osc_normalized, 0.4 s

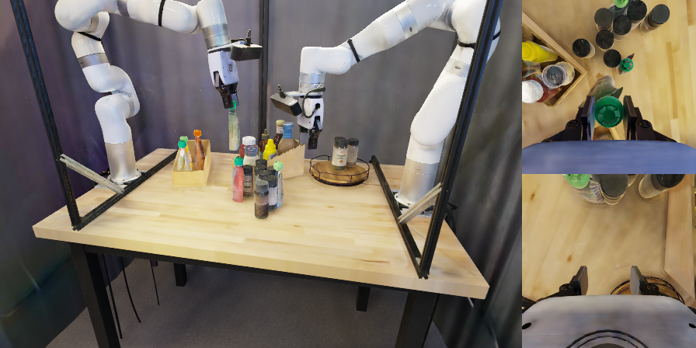R 1 -170 193, 0 0 -100, 87 49 0, 55. L -35 85 325, -4 -20 -98, -98 20 0, 30. Camera -1010 -186 502, 91 16 -39, 17 -98 0

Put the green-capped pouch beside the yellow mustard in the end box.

[-0.569, 0.413, -0.046, 0.008, -0.006, 0.286, -0.26, 0.214, 0.627, -0.136, 0.000, 0.000, 0.000, 1.00]
